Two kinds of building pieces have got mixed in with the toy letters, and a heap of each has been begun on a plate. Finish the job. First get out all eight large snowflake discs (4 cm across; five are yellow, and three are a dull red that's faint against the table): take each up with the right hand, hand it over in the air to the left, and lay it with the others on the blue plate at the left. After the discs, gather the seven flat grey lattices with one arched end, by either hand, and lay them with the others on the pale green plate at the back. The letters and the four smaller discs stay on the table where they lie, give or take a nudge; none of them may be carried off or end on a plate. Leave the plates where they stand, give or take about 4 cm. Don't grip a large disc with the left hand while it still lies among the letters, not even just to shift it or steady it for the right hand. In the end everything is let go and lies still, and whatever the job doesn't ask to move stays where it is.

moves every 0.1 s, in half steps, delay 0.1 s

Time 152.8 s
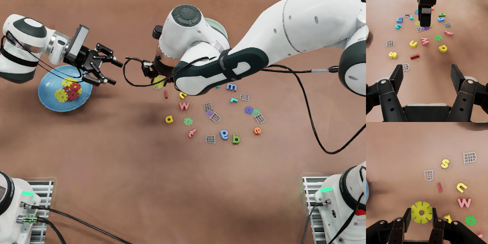C566 R486740398475596509596526487040e594621343 L457738403587543477475499403070e342626357

R435462513490508511490 L561472505499492487500
R446466507491506508490 L550474510500492488500
R455470503491506508490 L542476512500492488500
R462470499491504505490 L537476511501492490500
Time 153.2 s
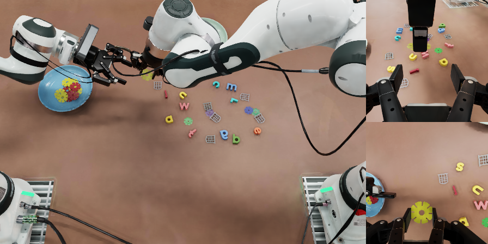C566 R477736402470595510594531483040e592624345 L466735401589539476475498403070e343628359

R467474496491504505490 L532480511501492490500
R473476493491502505490 L528482511502492492500
R473472493491502505490 L528480511502492492500
R471470494491502505490 L530478512502492492500
